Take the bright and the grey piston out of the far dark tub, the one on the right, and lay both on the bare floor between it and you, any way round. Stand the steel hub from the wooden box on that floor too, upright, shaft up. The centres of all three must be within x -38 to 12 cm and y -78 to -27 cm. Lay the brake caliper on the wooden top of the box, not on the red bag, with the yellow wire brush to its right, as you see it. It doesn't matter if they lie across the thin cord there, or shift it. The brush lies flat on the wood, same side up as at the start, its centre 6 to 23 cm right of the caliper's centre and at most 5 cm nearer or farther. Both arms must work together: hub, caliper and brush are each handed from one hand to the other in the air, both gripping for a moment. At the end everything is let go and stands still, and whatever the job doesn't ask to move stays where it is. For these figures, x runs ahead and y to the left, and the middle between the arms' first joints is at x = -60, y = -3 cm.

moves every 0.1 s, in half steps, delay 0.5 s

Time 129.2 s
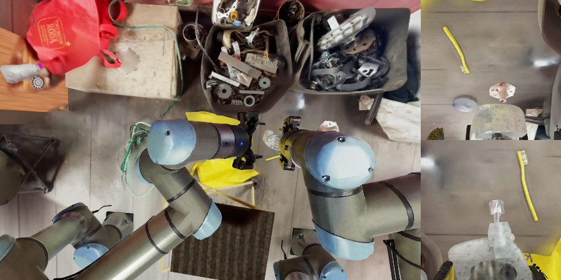C596 R550642239511599499494500400061 L533631240568573496506500600087

L522522500
L522520500
L522520500
L522520500
L522520500
L522522500
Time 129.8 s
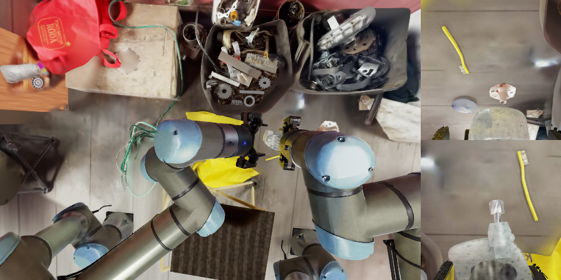C596 R550642239511599499494500400061 L535633240568573496507500600080

L522522500
L517518500
L514512499
L506506500
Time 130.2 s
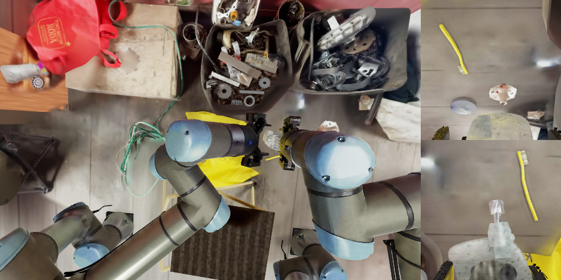C596 R550642239511599499494500400061 L539637240568573496507500600080

L504502500
L501500502500500500460
L501500502500500500460
L500500500500500500460
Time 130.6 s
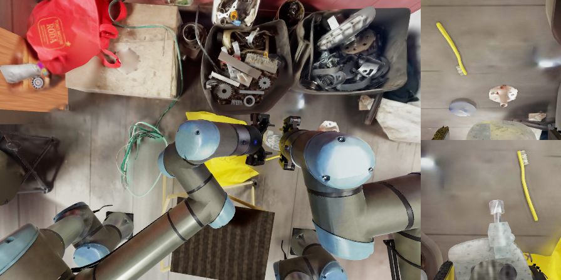C596 R550642239511599499494500400061 L542641240568573496507500600080

L500500500500500500460
L500500500500500500460
L500500500500500500460
L500500500500500500460
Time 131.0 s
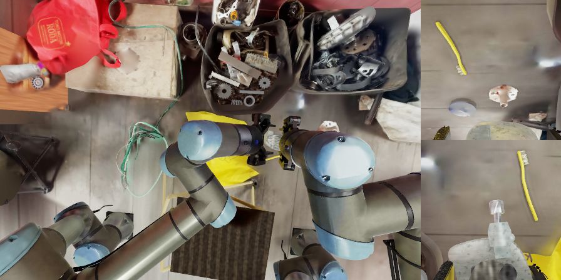C596 R550642239511599499494500400061 L543642240568573496507500600070

hold
hold
hold
R500500500500500500526
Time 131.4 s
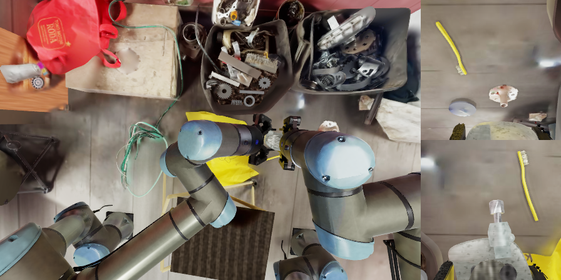C596 R550642239511599499494500400061 L543642240568573496507500600056

R500500500500500500526
R500500500500500500526
R500500500500500500519
R504492500500500500506
R506484500
R508482499
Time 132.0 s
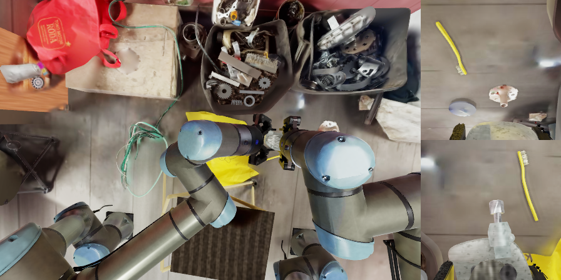C596 R550642239511599499494500400065 L543642240568573496507500600056

R508480499 L490492502
R511478500 L481486501
R515474500 L473480502
R519476499 L472478500
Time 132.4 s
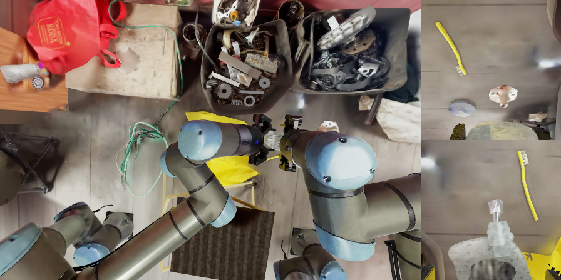C596 R550641239511599499494500400087 L543642240568573496507500600056

R521474498 L473478502
R521474498 L473478502
R513484499 L482484503
R506494500 L491492499
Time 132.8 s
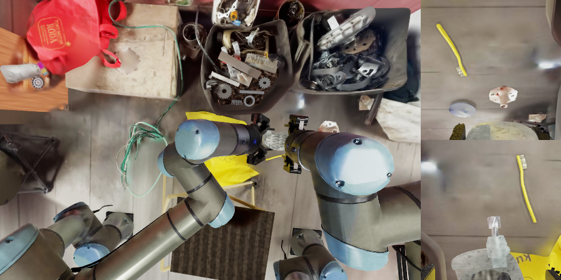C596 R552637239511599499494500400087 L541641240568574495507500600056

L497496499
L499496498
L500494500
L500494500
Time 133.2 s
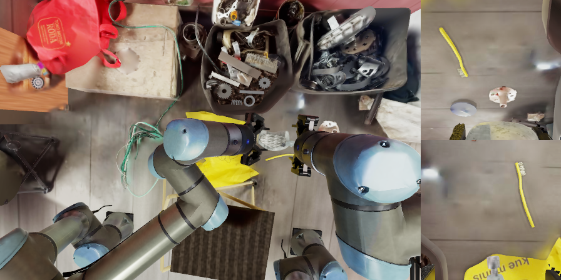C596 R555633238510599499494500400087 L537638240568574495507500600056

L500496500
hold
L487506516500494500490
L451530560499476503490
L393562622498452507490
L331588672499428509490
L274602696499412509490
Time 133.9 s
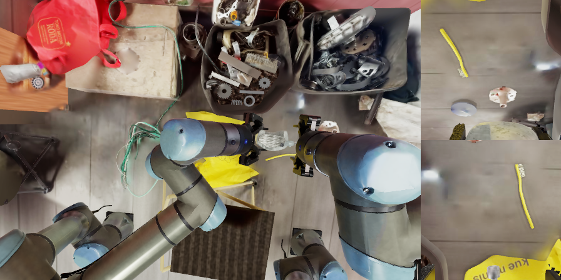C596 R556632238511599499494500400087 L536637240568573496507500600056

L341568627500440504490
L313568621499434503490
L267574624500420500490
L287566609501430502490
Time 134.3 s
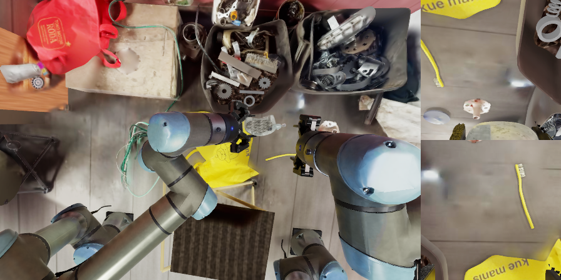C596 R556632238511599499494500400087 L524644254566575508487500599056

L293554579504434499490
L272552564506430498490
L296548554504438499490
L334532531505450496490
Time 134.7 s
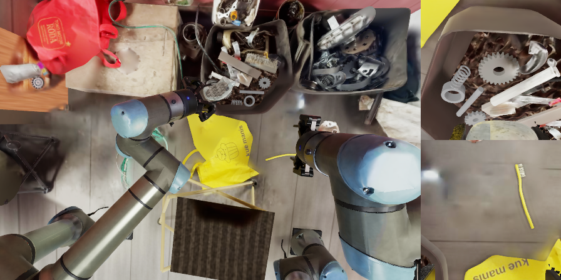C596 R556632238511599499494500400087 L489658281553577536444500583055

L353524519505456496490
L348526517505456496490
L435510504502482499490
L485504500
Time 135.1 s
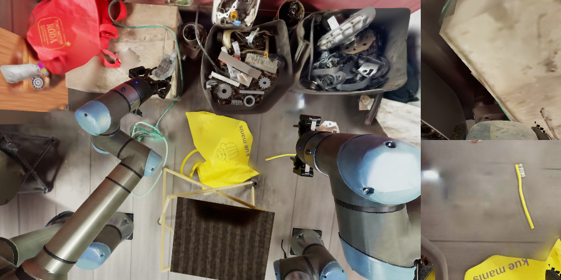C596 R556632238511599499494500400087 L446670297531576558412499548055

hold
hold
hold
L500510500
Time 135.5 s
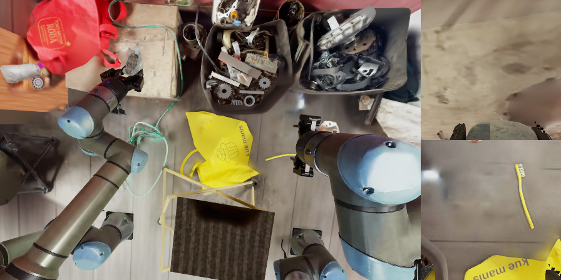C596 R556632238511599499494500400087 L421674301517573566403500524055

L500518500
L500524500
L499528498
L499524498
L499522498
L500520500
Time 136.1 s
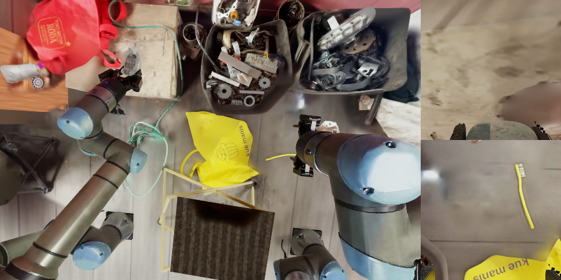C596 R556632238511599499494500400087 L420675301516573566403500523055

L500520500
L500516500
L499512498
L499508498500500500517
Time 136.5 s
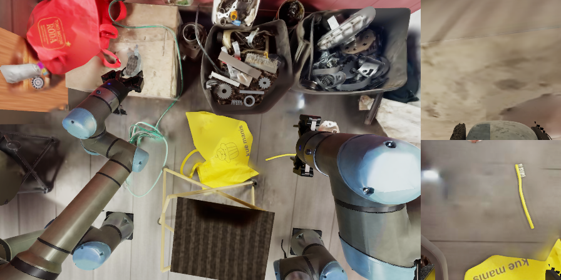C596 R556632238511599499494500400087 L420678301516573566403500523055

L499508498500500500517
L500506500500500500517
L499508498498500501512
L498498494
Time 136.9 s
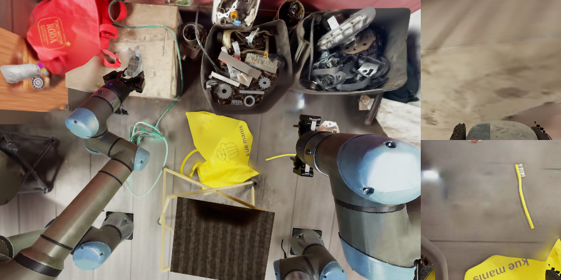C596 R556632238511599499494500400087 L420680301516573566403500523055

L499488492
L500478489
L500476489
L500474489
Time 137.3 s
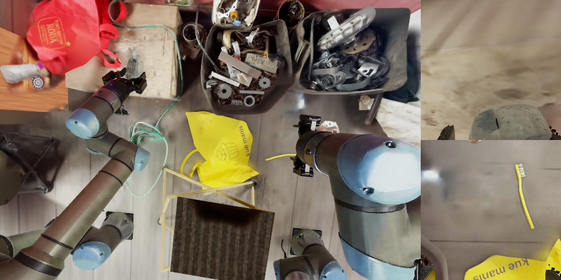C596 R556632238511599499494500400087 L420681301516573567403500523072

L500474489
L500472489
L499472487
L499470487
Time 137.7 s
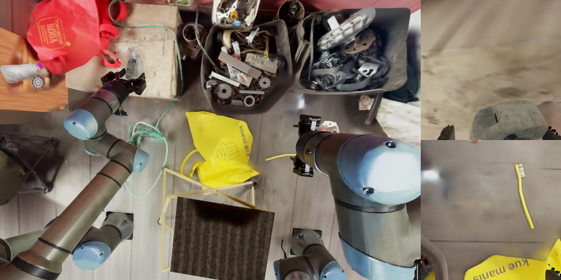C596 R556632238511599499494500400087 L420679300516573566403500524072

L499470486
L497470488
L497470488
L499482492
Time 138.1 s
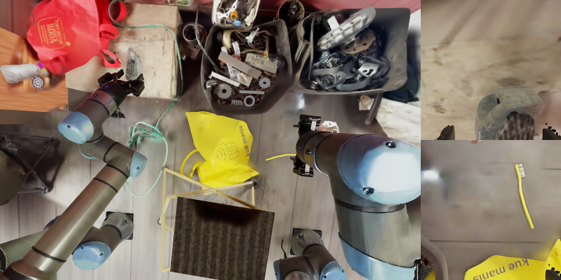C596 R556632238511599499494500400087 L420674298516573566403500524072

L500490496
hold
hold
hold
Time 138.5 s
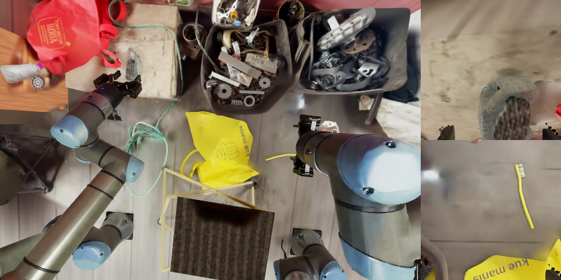C596 R556632238511599499494500400087 L419669295516573566403500524072

R512506525501504502500
R549522592502512506500
R611548680506524509500
R682578744508534510500
R637558668505524507500
R674574668507526508500
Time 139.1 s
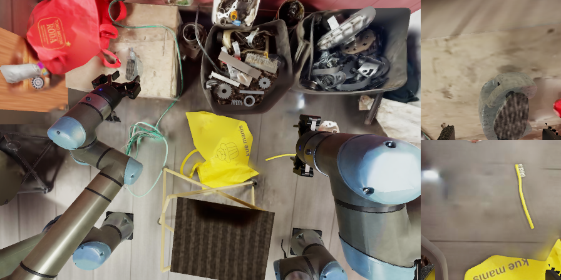C596 R556632239511599499493500400087 L419668294516573566403500524072

R722594677510530509500
R699584650509526507500
R688582611507522506500
R681576588508520503500
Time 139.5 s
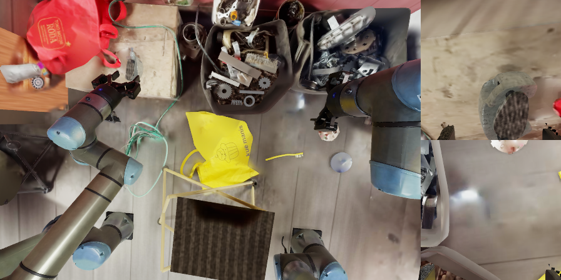C596 R578642270506600501478502402087 L419667294516573566403500524072

R688578585508522503500
R582536532503508501500
R519508510
hold
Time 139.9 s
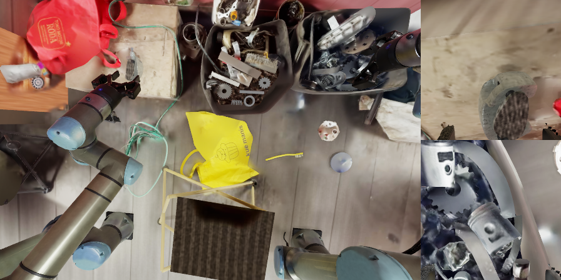C596 R612657298502600505463506407087 L419667294516573566403500524072

hold
hold
hold
hold
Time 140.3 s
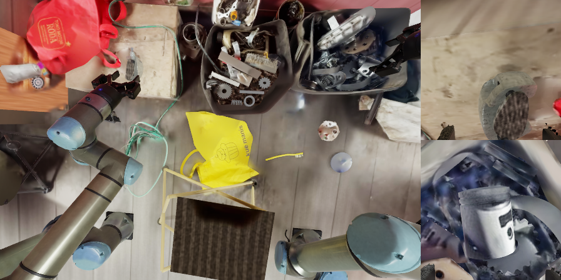C596 R637667309501600508454508412087 L419667294516573566403500524072

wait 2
R509506496498496501492
R517514495496492500492
R521520494494490500492
R522522496494490500500
R519524495494490500500
R517526495494488500500
R514528497493488498500
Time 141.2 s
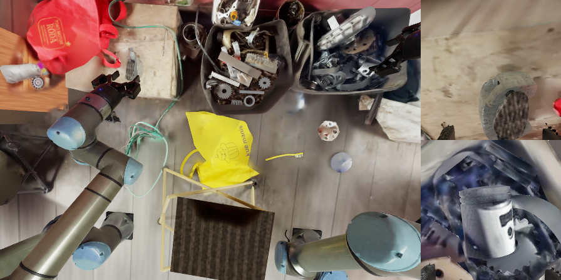C596 R637668309500600508455507411083 L419667294516573566403500524072

R512528497494488500500
R510528498496494500500
R509528496
R510528498
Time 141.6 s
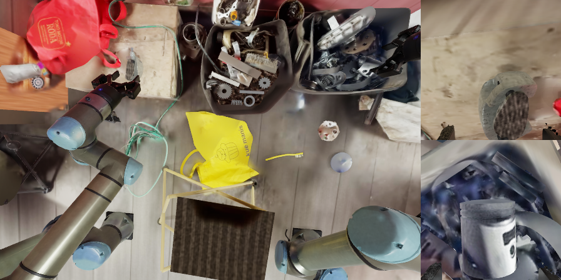C596 R641672308500600504462503408078 L419667295516573566403500524072

R507530497
R506530500
R506532498
R506532498
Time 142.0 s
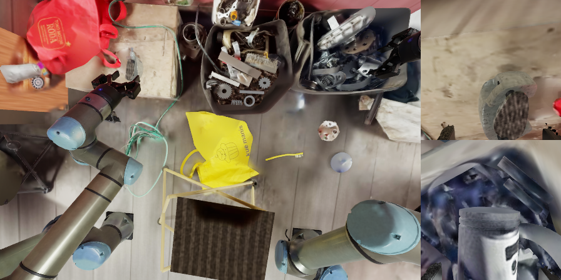C596 R642676308500600500468500405078 L419667295516573566403500524072

R506532498
R504526499
R504520499
R502514499
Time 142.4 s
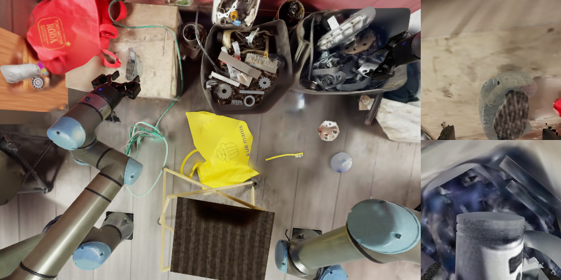C596 R643682308500600500467500406078 L419667295516573566403500524072

R502516499
R502510499
R501506497
R501502497500500500460
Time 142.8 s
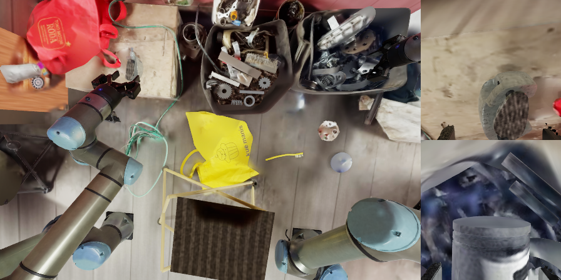C596 R644687307500600500467500406078 L419667295516573566403500524072

R501502497500500500460
R502500499500500500460
R502498499500500500460
R502498499500500500460
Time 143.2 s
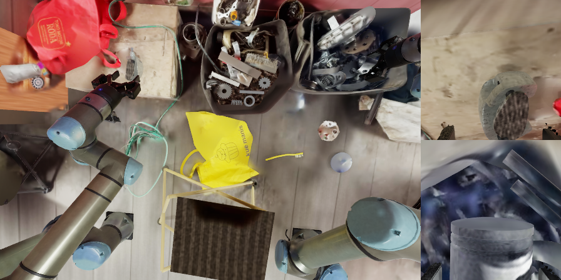C596 R644689308500600500467500406078 L419667295516573566403500524072

R503498501500500500460
R503488501
R500478500502500499490
R500472500504500500490
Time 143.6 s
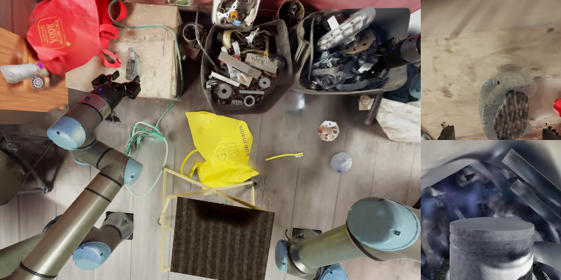C596 R644690307500600500467500406062 L419667295516573566403500524072

R500468500
R500470500504500500490
R499470498
R499468498506500500490
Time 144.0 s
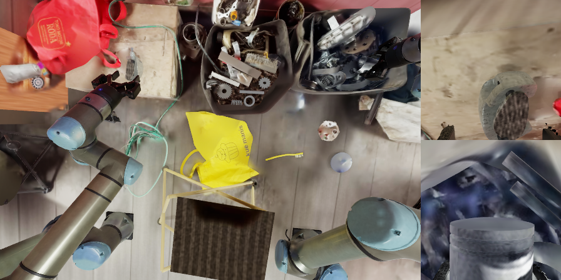C596 R644688307500600500467500406062 L419667295516573566403500524072

R497470497
R497468497
R497470499504500499490
R497468499
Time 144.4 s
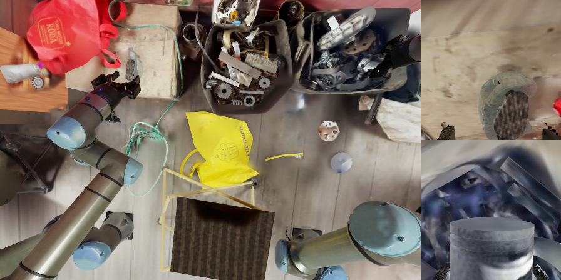C596 R644683307500600502467502406062 L419667295516573566403500524072

R497468497506500500490
R493470494
R493468494504500500490
R495472493
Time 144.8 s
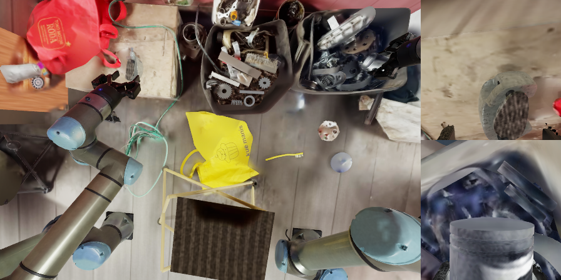C596 R644678307500600505467504406062 L419667295516573566403500524072

R494470491
R494474490
R491470488
R488474485
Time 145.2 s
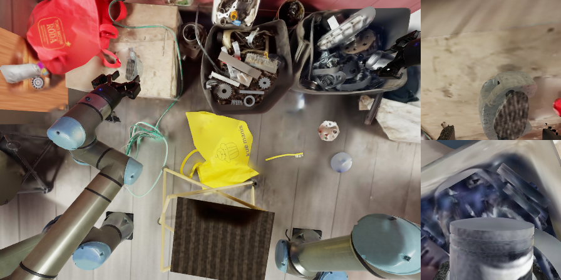C596 R643672306500600508467507406062 L419667295516573566403500524072

R487478484
R489488489
R494494496
R496500500
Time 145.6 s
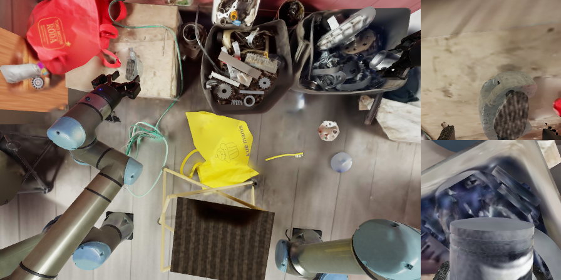C596 R642667305500600508467508406062 L419667295516573566403500524072

hold
hold
R496500495
R492498486
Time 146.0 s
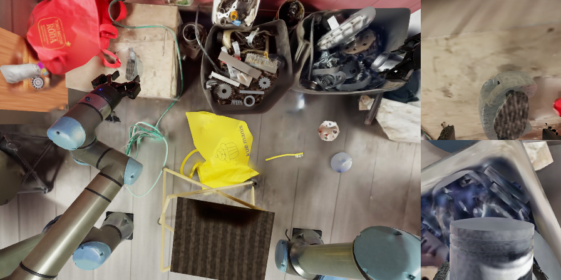C596 R641664302500600508467508406062 L419667295516573566403500524072

R485498474500496500490
R477498458500492500490
R468498441497490499490
R463500427497490499490
R457502412497488499490
R453508396498488501490
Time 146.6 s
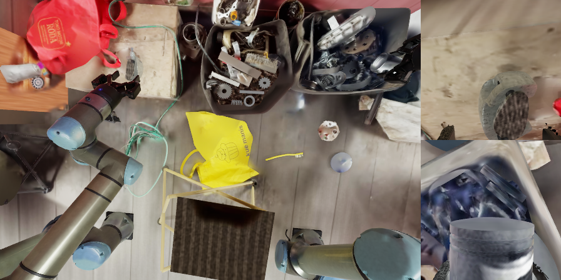C596 R640664301500600508467508406062 L419667295516573566403500524072

R448512383497486499490
R442520370497486499490
R440528358497484499490
R438536348498484501490
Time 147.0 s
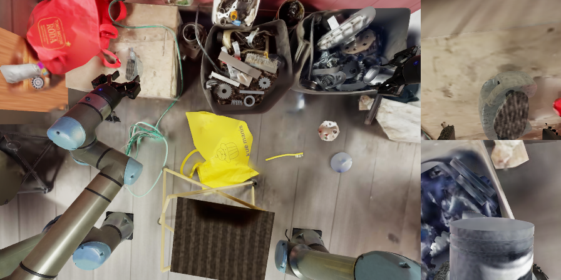C596 R634664289500600507473507404062 L419667295516573566403500524072

R439544339497482499490
R439550335497482499490
R440558332497484499490
R440564332498484501490
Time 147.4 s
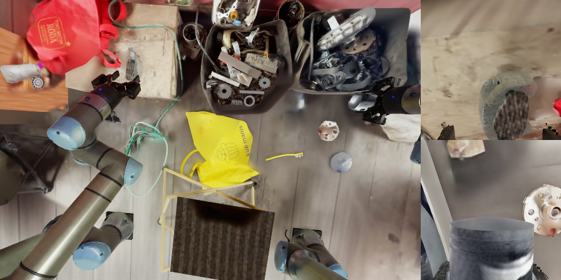C596 R624667267500600505482505402062 L419667295516573566403500524072

R443568333497484499490
R448570340497484499490
R454570350497486499490
R459568362498488501490
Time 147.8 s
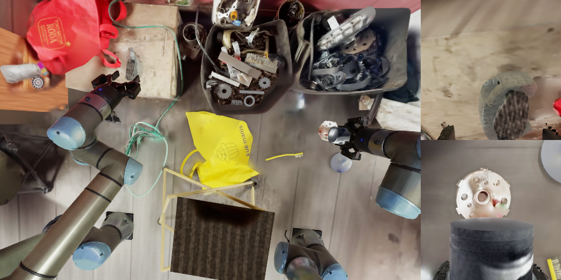C596 R613676237500600503492503400062 L419667295516573566403500524072

R464564376498490501490
R469558394498490501490
R475548415498492501490
R481536436498494501490
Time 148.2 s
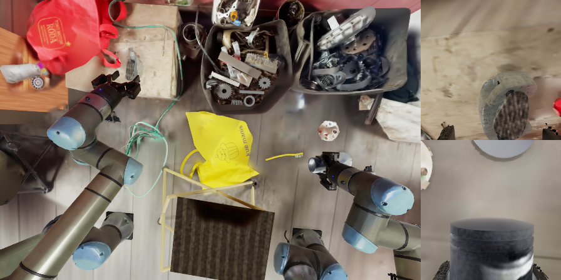C596 R603688207500600502502502400062 L419667295516573566403500524072

R489522461
R496510484
R499502496
hold
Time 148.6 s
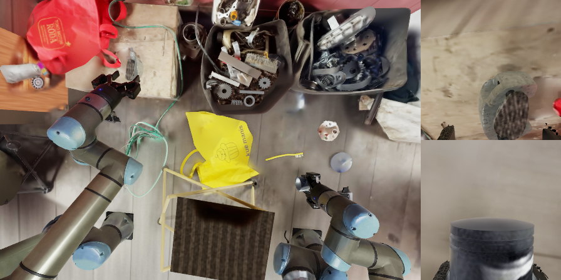C596 R597700184500600501509501400062 L419667295516573566403500524072

hold
hold
R500510500
R500520500
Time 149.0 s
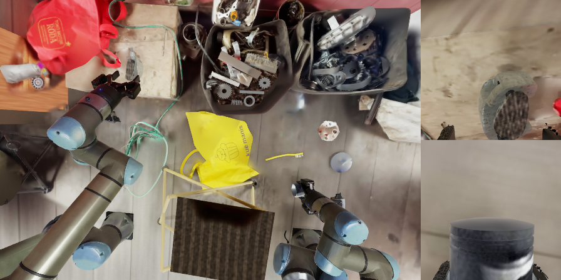C596 R595703178499600500511500401062 L419667295516573566403500524072

R500526500
R499526498
R499522498
R500518500
R500514500
R500514500
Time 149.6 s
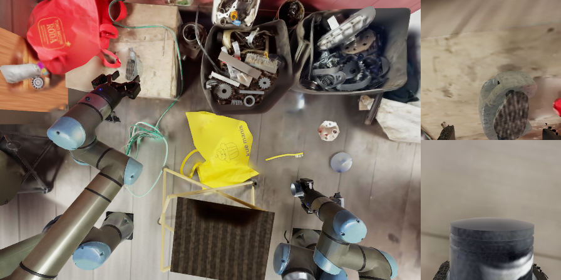C596 R595705178499600500511500401062 L419667295516573566403500524072

R499510498
R500506500
R500502500500500500518
R500502500500500500518
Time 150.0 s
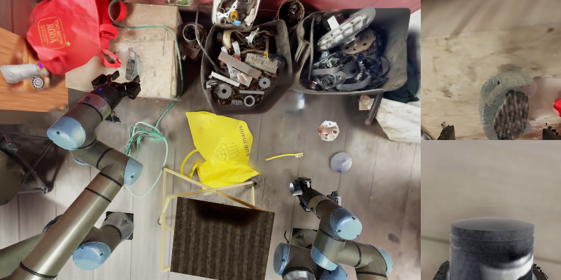C596 R595709178499600500511500401062 L419667295516573566403500524072

R500502500500500500518
R500502500500500500512
R500490500
R500478500
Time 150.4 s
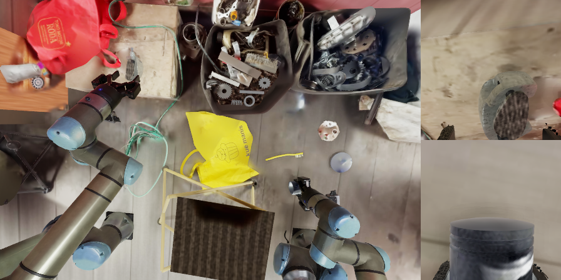C596 R595711178499600500511500401062 L419667295516573566403500524072

R500466500
R501466502
R501468502502500499508
R501472504500500500508
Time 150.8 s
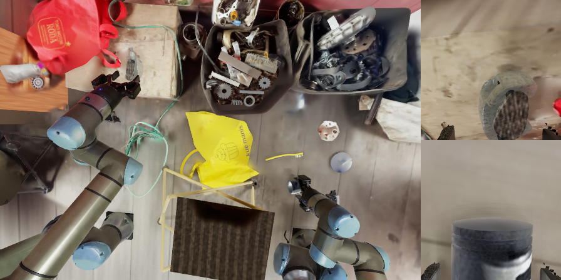C596 R595711178499600500511500401080 L419667295516573566403500524072

R501472502500500500507
R501472502
R501472502
R501474504
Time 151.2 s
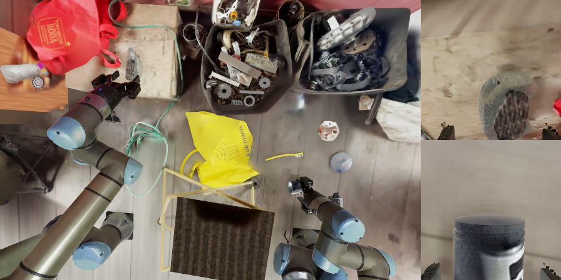C596 R595706177499600500511500401080 L419667295516573566403500524072

R501482502
R501492502
hold
hold
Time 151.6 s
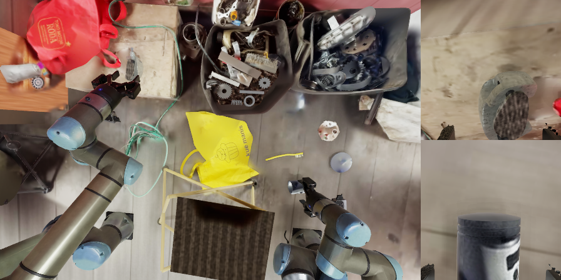C596 R595701177499600500511500401088 L419667295516573566403500524072

hold
R491496514498496505500
R468490549492490523500
R440484594486484546500
